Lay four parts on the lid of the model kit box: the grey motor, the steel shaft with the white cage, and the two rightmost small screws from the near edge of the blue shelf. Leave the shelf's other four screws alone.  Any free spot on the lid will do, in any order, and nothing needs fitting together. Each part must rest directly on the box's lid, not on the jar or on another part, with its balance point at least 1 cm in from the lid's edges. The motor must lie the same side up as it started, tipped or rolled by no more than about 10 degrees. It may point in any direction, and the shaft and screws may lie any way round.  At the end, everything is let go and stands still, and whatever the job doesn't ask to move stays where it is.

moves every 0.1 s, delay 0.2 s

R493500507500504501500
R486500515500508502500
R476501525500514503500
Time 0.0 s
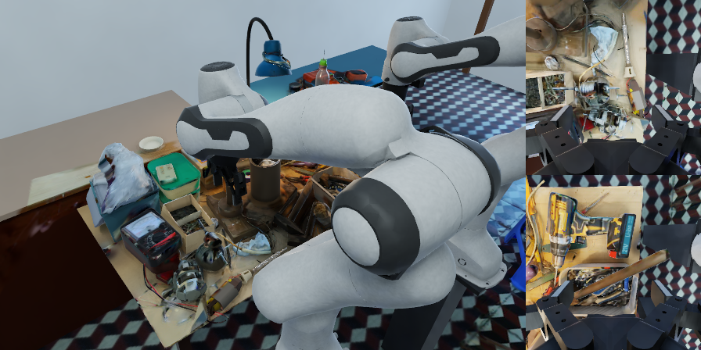C538 R597661519501600497559497420085e666572426 L477658433500600500558500418085e544573336

R468503533499518503500
R470506532497516502500
R468508535496517502460
R466509538496518502460
R469508536497518502460
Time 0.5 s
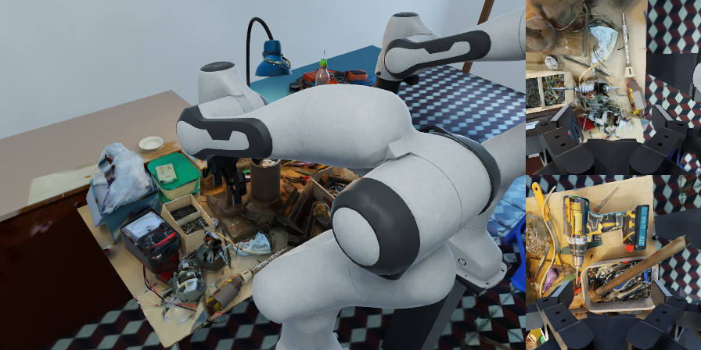C538 R590659526496600500546502411084e662569431 L477658433500600500558500418085e544573336

R467507538497519502460
R465507538497519503468
R468506535498518503481
R467506537498518503494
R466507538498519503500
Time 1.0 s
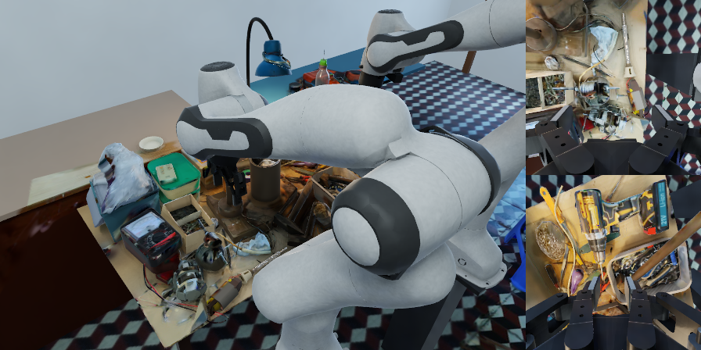C538 R579660537492600500526502403026e652565443 L477658433500600500558500418085e544573336

R468507535497518503500
R466507537497519504500
R464507539497519504500
R467507537498518504500
R466507538498518504500
